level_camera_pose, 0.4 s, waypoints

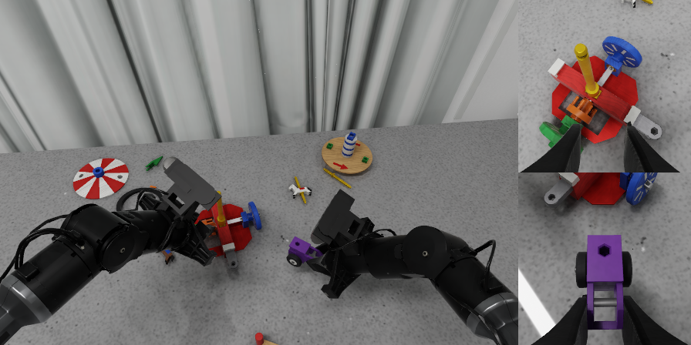R 101 564 305, -53 78 34, 53 -1 85, 21. L -99 518 342, 33 75 57, 75 16 -65, 27. Camera 654, 0 75 66, 100 0 0
R525641326447578534553499585021 L475630335533575557575516435027

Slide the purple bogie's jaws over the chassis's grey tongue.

R526642326448578534554499584000 L477638343528571564586510451026
